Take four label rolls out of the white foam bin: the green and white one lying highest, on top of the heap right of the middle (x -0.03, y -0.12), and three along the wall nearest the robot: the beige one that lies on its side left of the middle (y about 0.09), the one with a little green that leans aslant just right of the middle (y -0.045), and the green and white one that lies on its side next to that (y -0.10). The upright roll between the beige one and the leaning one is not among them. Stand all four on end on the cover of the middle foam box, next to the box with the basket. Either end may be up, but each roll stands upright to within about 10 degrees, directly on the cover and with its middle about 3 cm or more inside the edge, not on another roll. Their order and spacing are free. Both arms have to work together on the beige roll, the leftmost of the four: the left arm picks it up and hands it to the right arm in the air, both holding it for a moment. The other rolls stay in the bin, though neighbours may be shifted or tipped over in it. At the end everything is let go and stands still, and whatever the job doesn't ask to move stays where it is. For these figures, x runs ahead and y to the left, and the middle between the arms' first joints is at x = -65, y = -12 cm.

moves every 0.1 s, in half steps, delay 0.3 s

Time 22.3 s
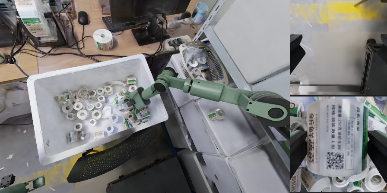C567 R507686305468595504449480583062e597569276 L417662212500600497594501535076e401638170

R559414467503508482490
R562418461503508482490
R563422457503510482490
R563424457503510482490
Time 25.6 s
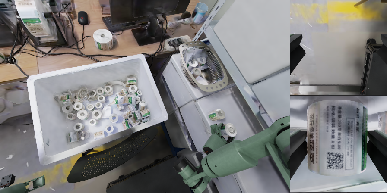C567 R630643265576534556440501580062e578547252 L417662212500600497594501535076e401638170

R500502500
R500504500
R501504498e515530533
R500504500e521538546
R502506501
R502506501
R500506500e514532526
R500506500e519538535
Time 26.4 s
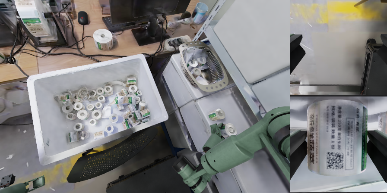C567 R630643265576534556440500580062e580551257 L417662212500600497594501535076e401638170

R501508498
R501506498
R500506500e512526519
R500506500e516532525
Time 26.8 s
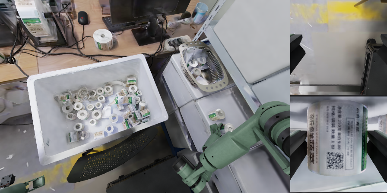C567 R630644265576533556440501580062e583556261 L417662212500600497594501535076e401638170

R501506498
R500500500
hold
hold
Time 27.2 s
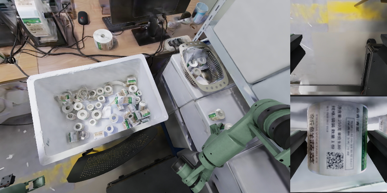C567 R630644265576532556440501580062e585559264 L417662212500600497594501535076e401638170

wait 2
R500500500500500500514
R500500500500500500514
R499502497500500500512
R500500500500500500505e514522518
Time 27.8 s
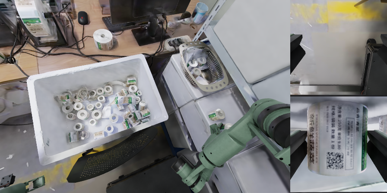C567 R630644265576533556440501580062e585560265 L417662212500600497594501535076e401638170

R495494496e516524519
R491490490
R472472489502500505500
R457456490503500510500
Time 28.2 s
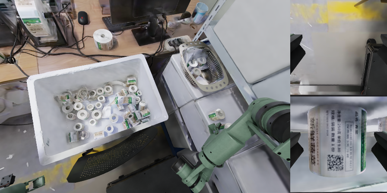C567 R630644265576533556440500580074e586561266 L417662212500600497594501535076e401638170

R439440509504498523500e526432505
R428428526507498533500e545408511
R428426543508500535500
R429428552507500537500
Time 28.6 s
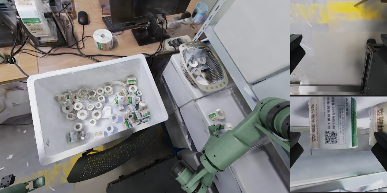C567 R623638263574538556440496580074e587554265 L417662212500600497594501535076e401638170

R429430557507500537500
R434432563507500537500
R464460538505500521500
R494488511502502505500
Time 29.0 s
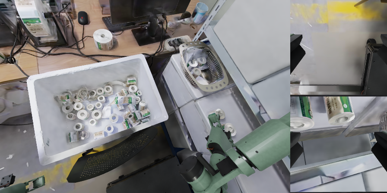C567 R607623272561552559443478579074e598535266 L417662212500600497594501535076e401638170

hold
hold
L501490509500506500500e494488511
L498462533499522497500e479452533
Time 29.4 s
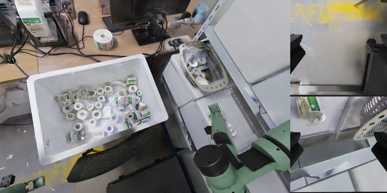C567 R600616279554558561447468578074e606526267 L417662212500600497594501535076e401636171

L493426557496538494500e460408555
L492392567496544492500e450370565
L491366565499544487500e447348555
L494354555501540481500e451342539
L496358539504530478500e459354517
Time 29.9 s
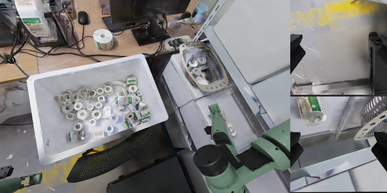C567 R601616278554558560447468578074e606527267 L417652220503600494599498514076e396624178

L499380525506520479500e470386501
L499424515508512486500e482432497
L498468506504504495500e493474497
L500494500
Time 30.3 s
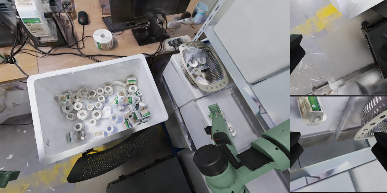C567 R601616278554558560447468578074e606527267 L416623230515599492598484486076e387595185

hold
hold
hold
L506508507500498500500e501502503
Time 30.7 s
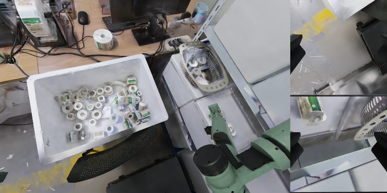C567 R601616278554558560447468578074e606527267 L416616231519598494596480482076e385587185

L525528524496492500500e509506510
L547556545493486502500e520510520
L567588561490482503500e530518528
L583616570490476505500e538524536
L589642570491474507500e545528538
L592662569492474510500e553532541
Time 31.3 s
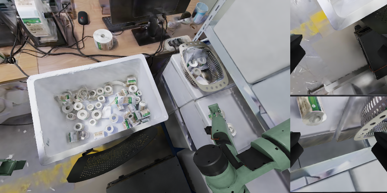C567 R601616278554558560447468578074e606527267 L423625239519598492598480491076e388588188

L589676559493474512500e561536542
L582682548497476514500e562538538
L572680536501480515500e562538534
L564668524501484513500e562538530
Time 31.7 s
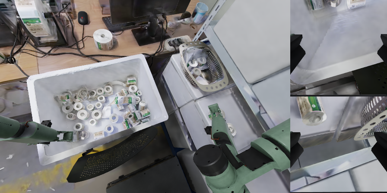C567 R601616278554558560447468578074e606527267 L442656254515598489598486513076e398594196

L553648513504488512500e557534524
L540620508505492510500e547528518
L526588504504494506500e536522512
L517550500e521514506
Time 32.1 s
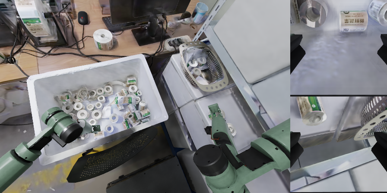C567 R601616278554558560447468578074e606527267 L456693262506599491596496528076e411602203

L506518500e509506504
L502504501
hold
hold
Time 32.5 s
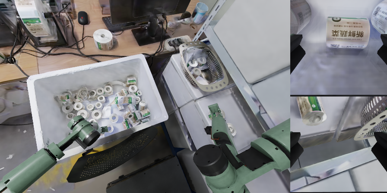C567 R601616278554558560447468578074e606527267 L461709262503600494595499532076e417606206

hold
L504500500499502502500e504490506
L513502499500508500500e509470516
L515506499500510500500e511448523
L507510498502508501500e514438526
L493508495e509442521
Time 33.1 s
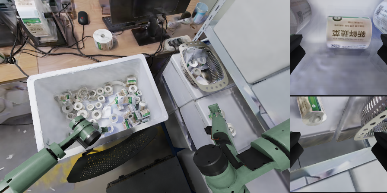C567 R601616278554558560447468578074e606527267 L462710262502600493595500530076e418604207

L493502502e508462514
L494500504e508484507
hold
hold
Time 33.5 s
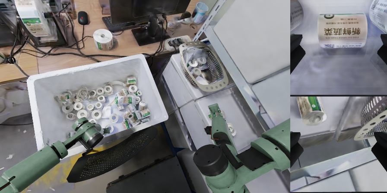C567 R601616278554558560447468578074e606527267 L464712261502600494597499526076e420594211

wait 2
L501508498497502501493
L500516496497502501493
L501516498500500500495
L501512498
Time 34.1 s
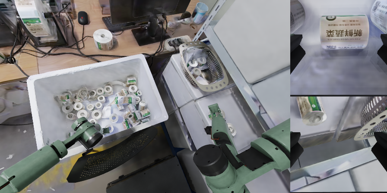C567 R601616278554558560447468578074e606527267 L463712262502600494597500526075e421592212

L506506500
L509502504
L509502504
L509502504
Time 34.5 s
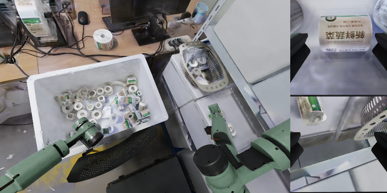C567 R601616278554558560447468578074e606527267 L463714261502600493597500525068e422594212

L506504500
L503506499
L500508500
L500508500
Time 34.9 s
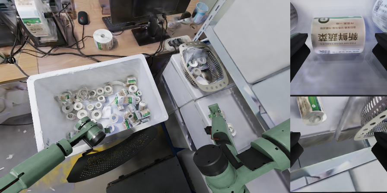C567 R601616278554558560447468578074e606527267 L465715262502600493597500525068e423594213

L500506500
L498506499
L498506499
L501504498
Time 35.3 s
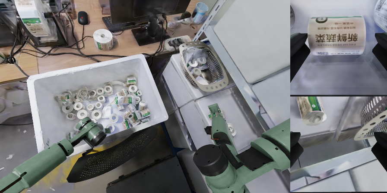C567 R601616278554558560447468578074e606527267 L465716262502600493597500525068e424595213

L501504498
L500504500
L498506499
L498506499
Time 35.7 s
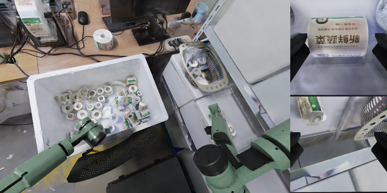C567 R601616278554558560447468578074e606527267 L465717262502600493597500525068e424596212

L500504500
L500504500
L500504500
L498504499
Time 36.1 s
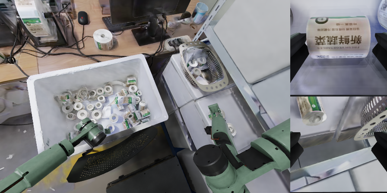C567 R601616278554558560447468578074e606527267 L465718262502600493597500525068e424596212

L500504500
hold
hold
hold
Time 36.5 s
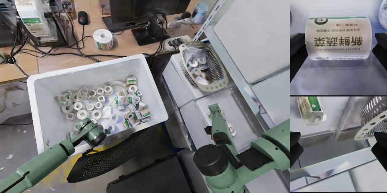C567 R601616278554558560447468578074e606527267 L465719262502600493597500525068e424597212

hold
L500500500500500500479
L500500500500500500479
L500500500500500500485
L498500499500500500491
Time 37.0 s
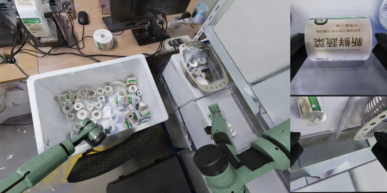C567 R601616278554558560447468578074e606527267 L465719262502600493597500525066e425597212

L501496498500500500491
L500498500500500500491
hold
hold
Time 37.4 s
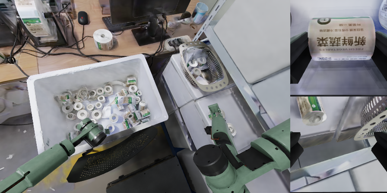C567 R601616278554558560447468578074e606527267 L465719262502600493597500525057e425597212

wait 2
L499486504
L496470505
L496448509
L496430518
L498420523511500487490
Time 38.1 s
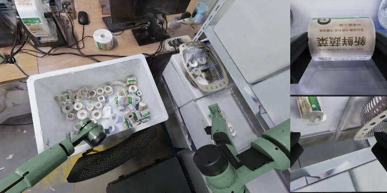C567 R601616278554558560447468578074e606527267 L465718262502600493597500525057e424595212

L499414525520500475490
L498414529521498472490
L502414529521498472490
L507414528521498472490
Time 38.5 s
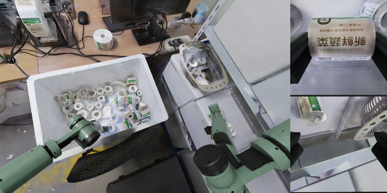C567 R601616278554558560447468578074e606527267 L465702265509600498597492524057e416587210

L508416529521498472490
L513418528521498472490
L517416528521498472490
L522420526521498472490
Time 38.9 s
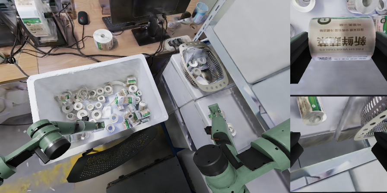C567 R601616278554558560447468578074e606527267 L466683271530594514592468521057e399582199

L527420525521498472490
L529422524519498471490
L534422523519500471490
L539426521521498472490
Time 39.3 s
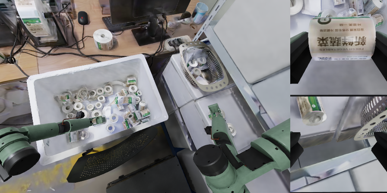C567 R601616278554558560447468578074e606527267 L471665277549582529583446514057e388582189

L542428518521498472490
L548430516519500471490
L551432513519498471490
L557434508519498471490
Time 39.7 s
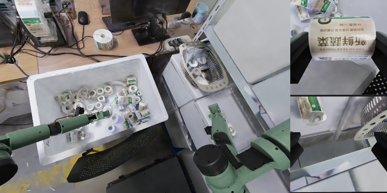C567 R601616278554558560447468578074e606527267 L480648282565564542569427504057e384585182

L560436505521500472490
L535466503511500483490
L506496500
hold
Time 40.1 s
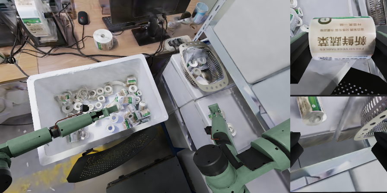C567 R601616278554558560447468578074e606527267 L491632285576541551552415491057e382592179

hold
hold
hold
R497502501e499498497
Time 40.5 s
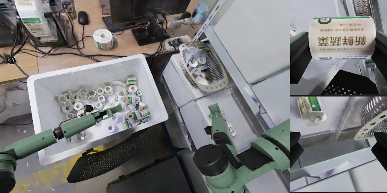C567 R601616278554558560447468578074e606527267 L494630285578535551547412489057e383596178

R488512504500498506500e501496498
R475524510500496513500e503492497
R462536516497494518500e504490495
R449542521496494522500e505486493
R435546525496492526500e505484491
R424546527498488529500e506482489
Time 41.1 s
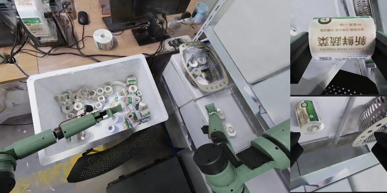C567 R597620280549562561447466578074e606526267 L494630285578535551547412489057e383596178

R415544528496484533500e508478490
R405538531496482533500e511476489
R397532530494480532500e509476486
R398522528494478532500e511474487
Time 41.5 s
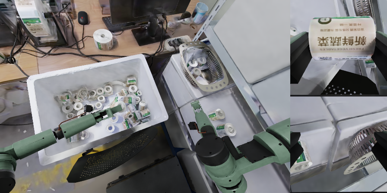C567 R582630285530572562450457575074e608522265 L494630285578535551547412489057e383596178

R395514523494476532500e513474488
R397504519495476530500e511476487
R401496512496474528500e512476485
R408490506495474526500e512476485
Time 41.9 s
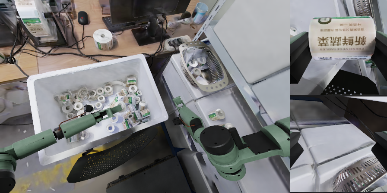C567 R560637291502579561450448569074e610517262 L494630285578535551547412489057e383596178

R419486499493476523500e511478487
R429482495495476519500e511480487
R439482492496478516500e509484488
R450482490497480514500e506486489
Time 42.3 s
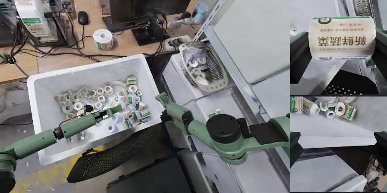C567 R539636293474579555450440562074e612512259 L494630285578535551547412489057e383596178

R464486488498484512500e507488492
R475490493499488508500e505492493
R487494495499492504500e503494497
R496496499e501498498
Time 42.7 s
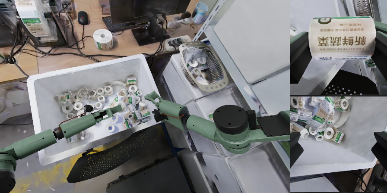C567 R526633291456576547448435556074e614509257 L494630285578535551547412489057e383596178

hold
hold
hold
hold
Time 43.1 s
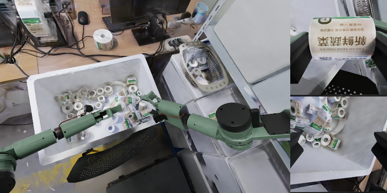C567 R524632290452575544447434554074e614508256 L494630285578535551547412489057e383596178

R497502501e496500499
R490504503497502503500e494500498
R484506503491502507500e494502498
R479508505488502510500e493502497
R474508507486502514500e489502496
R469508508484502515500e485504494
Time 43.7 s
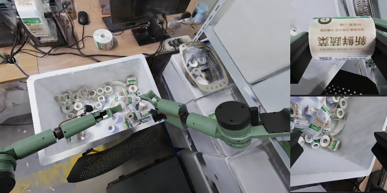C567 R522632291450575543449434555074e614508256 L494630285578535551547412489057e383596178

R467506509481500516500e483504494
R466502506478500518500e483506494
R466496504477498517500e481506493
R468492505477498517500e479506492
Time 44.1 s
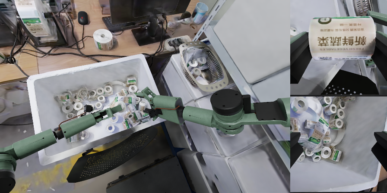C567 R516633293443574535457436564074e611508255 L494630285578535551547412489057e383596178

R470486501477498517500e484508498
R474482495477492515500e482508496
R480480490476492512500e479506492
R485478488478492509500e480506490
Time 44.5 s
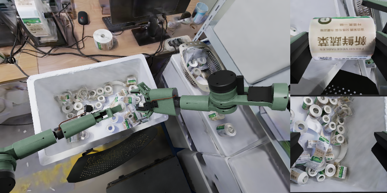C567 R509631294433571522465444575074e607509253 L494630285578535551547412489057e383596178

R490476486478490507500e480506490
R494476483481490506500e482506491
R499478480484490503500e484504492
R501480479485492501500e486504492
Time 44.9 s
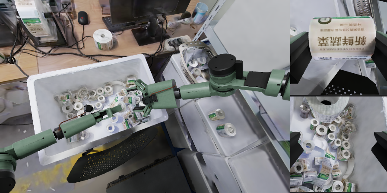C567 R504626292426567505465455582074e603511251 L494630285578535551547412489057e383596178

R502484484487494500500e488504493
R502490488492494499500e491504496
R502494490496496500500e494502498
R501498496e498502499
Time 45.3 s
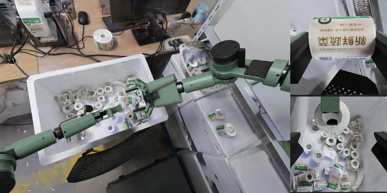C567 R504621288424565492461464585074e600512250 L494630285578535551547412489057e383596178

hold
hold
hold
hold
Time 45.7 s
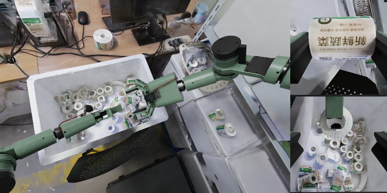C567 R504620287424565489459467585074e599512249 L494630285578535551547412489057e383596179

L519490505
L536478512
L544468512
L547464511
L538470508
L528478504
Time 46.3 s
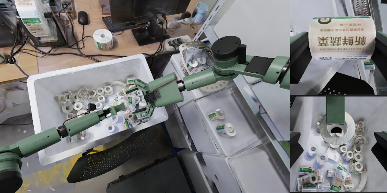C567 R504620287425565489459467585074e599512249 L498627286578536552547412490057e384593182

L515488501
L502496501
hold
hold
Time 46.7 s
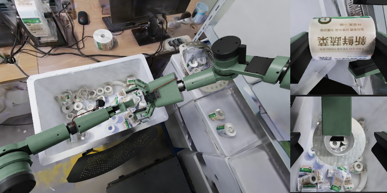C567 R504620287425565489459467585074e599512249 L505622288578535552547412490057e387587187

R500500500500500500460
R500500500500500500460
R500500500500500500470
R500500500500500500489
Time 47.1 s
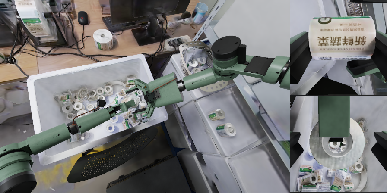C567 R504620287425565489459467585069e599512249 L506621288578535551547412489057e387586187

R500500500500500500489
R500500500500500500489
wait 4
L500500500500500500519
L500500500500500500519
L495496496500500500516
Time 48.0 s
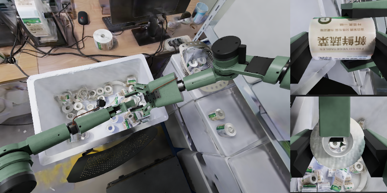C567 R504620287425565489459467585047e599512249 L506621288578535551547412489057e387586187

L490492492500500500507
L476478485
L464468478
L451452471
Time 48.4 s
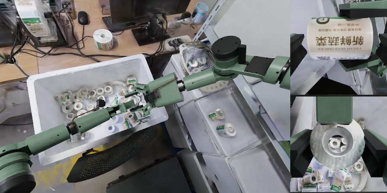C567 R504620287425565489459467585047e599512249 L505621287578535552547412489074e387586186

L443442464
L439434462
L439432462
L441430463
